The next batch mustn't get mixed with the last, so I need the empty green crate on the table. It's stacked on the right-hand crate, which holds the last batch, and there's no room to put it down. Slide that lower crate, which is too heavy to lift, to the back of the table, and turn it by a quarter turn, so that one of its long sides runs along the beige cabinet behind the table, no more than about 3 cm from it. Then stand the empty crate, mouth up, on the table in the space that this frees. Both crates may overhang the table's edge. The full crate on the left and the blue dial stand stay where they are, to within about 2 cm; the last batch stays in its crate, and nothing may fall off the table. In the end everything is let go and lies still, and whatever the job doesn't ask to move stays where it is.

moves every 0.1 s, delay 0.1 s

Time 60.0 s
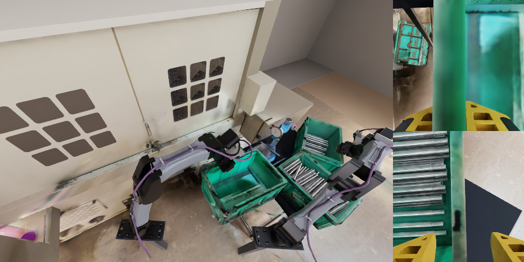C549 R700678367526586544587499451045 L538670340544589510541491409008

R499500502
R502519505
R504538508501499500500
R504550509
R506551510
R508530511504499496491
R508511512505499495491
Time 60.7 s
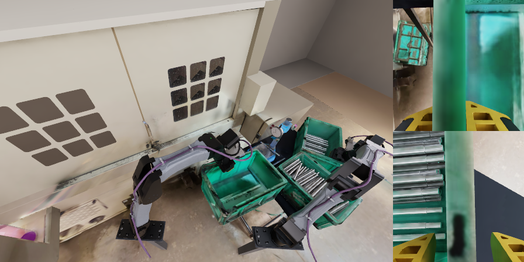C549 R699692367522588541587501451043 L538670340544589510541491409008

R505504509504499496493
R501506506502499498500
R499506505
R499507504
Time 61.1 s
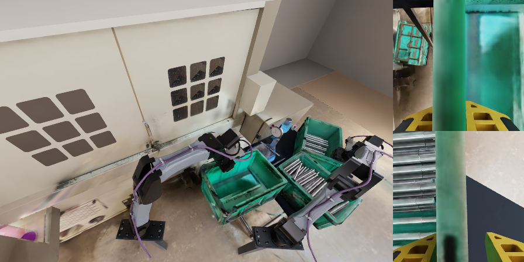C549 R701692368526586543587499450035 L538670340544589510541491409008

R498507504
R498507504
R498501504501499500491
R497495503501499500491
R497496503501499500482
R497496503501499500482
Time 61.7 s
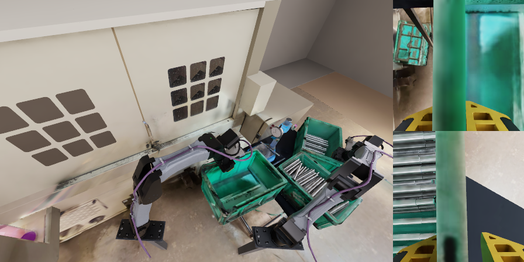C549 R701692369526586544587499451024 L538670340544589510541491409008

R499497502501499500485
R503496499501500499490
R504496499501501499492
R503496499501501499495
